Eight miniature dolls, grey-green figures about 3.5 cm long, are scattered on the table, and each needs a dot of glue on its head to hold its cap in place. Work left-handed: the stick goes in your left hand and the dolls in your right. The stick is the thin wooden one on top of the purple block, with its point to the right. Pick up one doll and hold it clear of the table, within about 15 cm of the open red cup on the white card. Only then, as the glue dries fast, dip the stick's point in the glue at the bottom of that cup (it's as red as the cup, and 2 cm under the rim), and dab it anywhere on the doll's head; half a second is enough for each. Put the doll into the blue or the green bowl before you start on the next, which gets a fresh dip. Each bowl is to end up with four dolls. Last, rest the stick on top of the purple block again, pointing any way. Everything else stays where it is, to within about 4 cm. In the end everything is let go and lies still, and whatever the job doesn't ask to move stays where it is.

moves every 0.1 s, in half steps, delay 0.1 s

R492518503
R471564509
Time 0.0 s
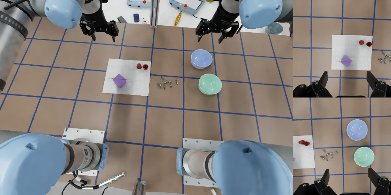C570 R572625359501600506599500489088 L452631367502600507600498495087

R441632512497498500500
R405708507496498502500
R418684502
R394730480493498502500
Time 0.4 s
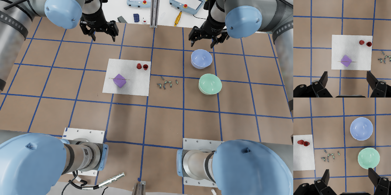C570 R566638360501600505599500490088 L452631367502600507600498495087

R378762450493498502500
R400714453494498500500
R391734424494498500500
R394730400494498500500
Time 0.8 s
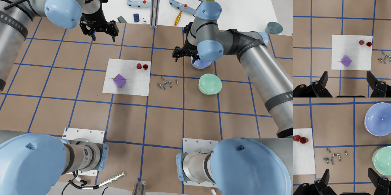C570 R554666357500600503600500491088 L452631367502600507600498495087

R417680415
R426666406
R445626421
R463586443
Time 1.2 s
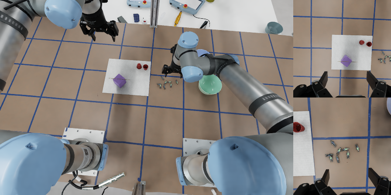C570 R542692345500600501600500492088 L452631367502600507600498495087

R477554463
R488528481
R495514490
R498506496
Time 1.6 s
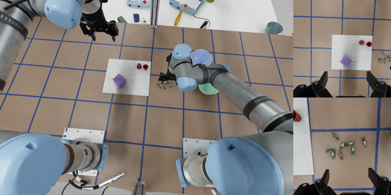C570 R539698341500600500600500492088 L452631367502600507600498495087

R499504499
hold
hold
hold
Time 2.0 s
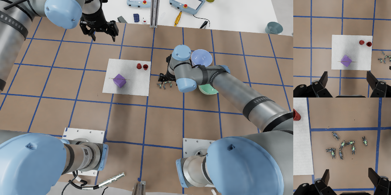C570 R539698341500600500600500492088 L452631367502600507600498495087

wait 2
L500502500
L499506501499504499500
L497514500497508497500
L494526500496514496500
L494536500491518495500
L492548500490524493500
L489558501488530489500
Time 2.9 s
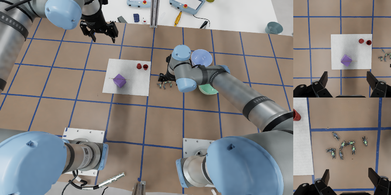C570 R539698341500600501600500492088 L452634367504600505599497490087

L487568499487536488500
L486574498486540485500
L484582497486544482500
L483586495487548478500
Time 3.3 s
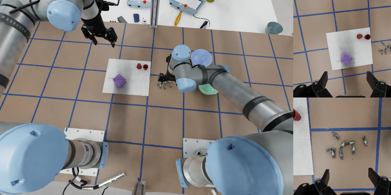C570 R539698341500600500600500492088 L450641366509600499597491476087

L483592492487550475500
L481594491489554471500
L481598488490556467500
L481598488492556464500
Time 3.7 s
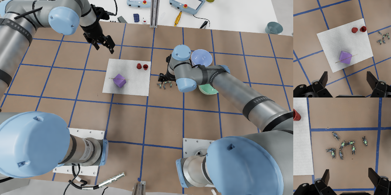C570 R539698341500600500600500492088 L448652366517598491588480458087

L481598485496556459500
L482598484499556456500
L482596484502556453500
L483592482506554452500
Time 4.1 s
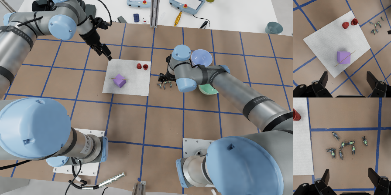C570 R539698341500600500600500492088 L446664364530594483572466439087

L485590481510552450500
L485586481514550448500
L485582481518548447500
L486576482522544445500
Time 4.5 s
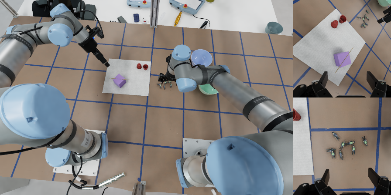C570 R539698341500600500600500492088 L444675362544587477548456424087

L486572482527542446500
L488566484530538446500
L489562485533534449500
L489556485535530449500
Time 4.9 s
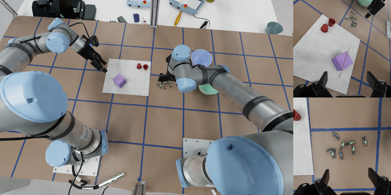C570 R539698341500600500600500492088 L442685359560576476520457412087

L489552488537526453500
L489546488539522454500
L490542491539520457500
L491538492539516460500
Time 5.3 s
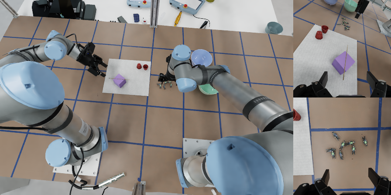C570 R539698341500600500600500492088 L441691358572566480502469405087

L491534495538514464500
L491530495537510468500
L493524496534508471500
L493522496531506474500
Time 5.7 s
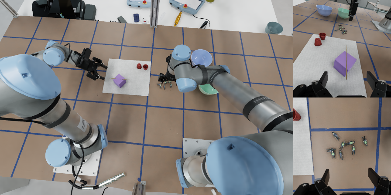C570 R539698341500600500600500492088 L440695357580558485493484401087

L494518497527504479500
L494514497523502483500
L496510499518502486500
L496508499514502491500
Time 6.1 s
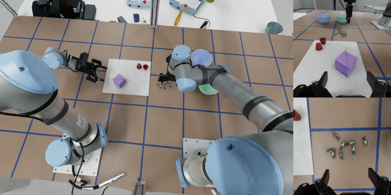C570 R539698341500600500600500492088 L439697356585552490491496401087

L497506500508500494500
hold
hold
hold
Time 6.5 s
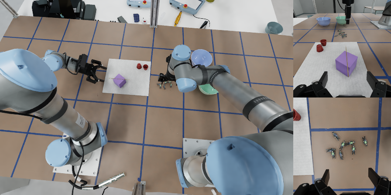C570 R539698341500600500600500492088 L439697356586550491490500400087

hold
hold
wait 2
R506508503497500500460 L503508497500500500460
R509516505497500500460 L504514496500500500460
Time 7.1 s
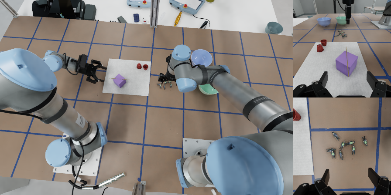C570 R539698341500600500600500492088 L439698356586550492491500400087

R515524508497500500460 L508522494500500500460
R518530510 L510528492
R518532513500502500460 L512530492500500500460
R519534512500502500471 L515530492500500500463
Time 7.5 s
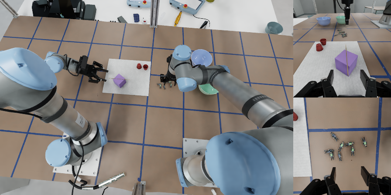C570 R540701341500600500600500491054 L439700356586550492491500400056

R519536512500502500483 L518530492500500500477
R519536512500502500483 L522528493500500500478
R520536510500500500492 L521522495500500500483
R520536510 L518516498500500500494
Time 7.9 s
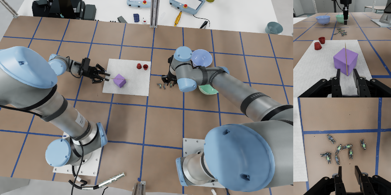C570 R543704343500600500600500491032 L441703355586550492491500400029

R520536510 L513510498
R519536512 L508506500
R515528508 L504504498499500501474
R509520505 L504502498499500501474
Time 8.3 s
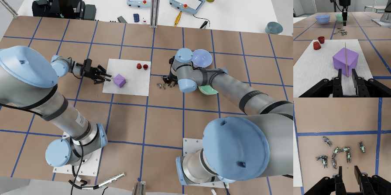C570 R545709344500600500600500491031 L443705355586550492491500400026

R506514503 L501500499499500501474
R503508500
R501506501 L500500500500502500483
L500498500
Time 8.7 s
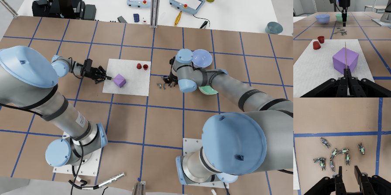C570 R546710345500600500600500491031 L443705355586550492491500400002

L500486500
L499474501
L499464501
L500456503
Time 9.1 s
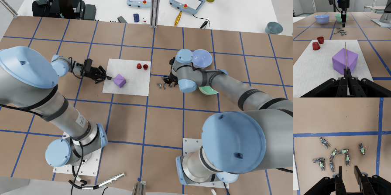C570 R546711345500600500600500491031 L443704354586550491490500400002

L500464503
L507466504500494506497
L515466508502490513497
L520466510501486517497
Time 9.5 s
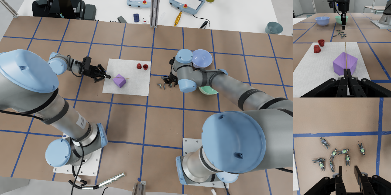C570 R546711345500600500600500491031 L444700355586551492491500400002

L525466511503484521497
L523470510501484520497
L528472511501484520497
L530474511500484521497
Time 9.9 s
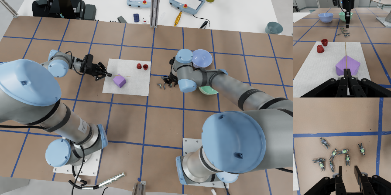C570 R546711345500600500600500491031 L447695356581558498497500400002

L533476514500482521497
L536476514500482524497
L533478514500482521497
L535478515500482521497
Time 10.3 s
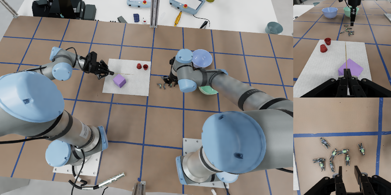C570 R546711345500600500600500491031 L450693357576565502503500400002

L536478514500482521497
L536476514498482523497
L538476515498482523497
L533478514497484521497
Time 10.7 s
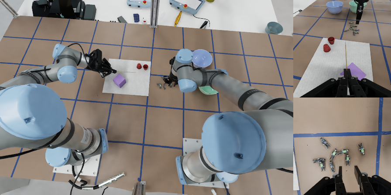C570 R546711345500600500600500491031 L454690359569572507511500401002

L533478514497484521497
L535476515497484521497
L536474516497482521497
L536474516496482523497
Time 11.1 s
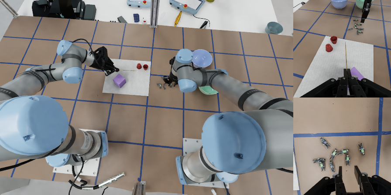C570 R546711345500600500600500491031 L459687361561579511518500402002

L535476515495482520497
L535476515495482520497
L535476515495482520497
L536474516494482522497
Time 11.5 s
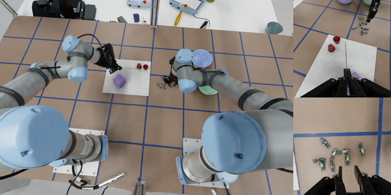C570 R546711345500600500600500491031 L463685362554583513525499403002

L536474516496482523497
L533476517495484520497
L533476517494484522497
L535478515493484520497
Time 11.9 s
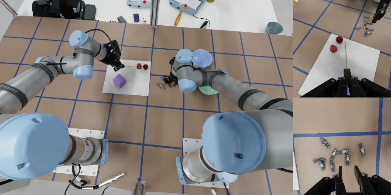C570 R546711345500600500600500491031 L467682364545588515532500405002

L535476515491482522497
L538476515491482522498
L533478514493484520497
L533478514491484519497
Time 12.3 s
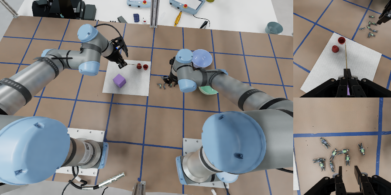C570 R546711345500600500600500491031 L471679366535592514538500408002

L533478514491484519497
L536478514490482520497
L538476515490482520497
L535478512490484520497
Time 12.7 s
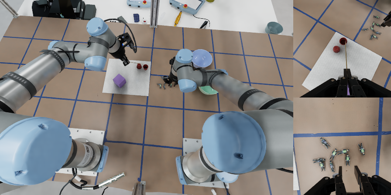C570 R546711345500600500600500491031 L475676367527595513544500410002

L533478514490484518497
L530480511490484518497
L529482513491486516497
L528484511491486516497
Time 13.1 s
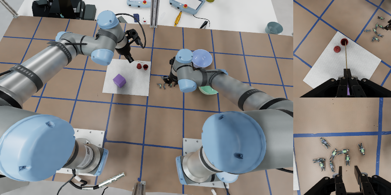C570 R546711345500600500600500491031 L479674369518598510550500414002

L526484510491488513497
L522486509492488512497
L520488507493490510497
L517490508495492509497
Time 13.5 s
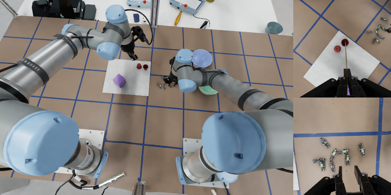C570 R546711345500600500600500491031 L483672370512599508555500416002

L516492506495492509497
L514492505493492507497
L513492506493492507497
L512494505493492507497
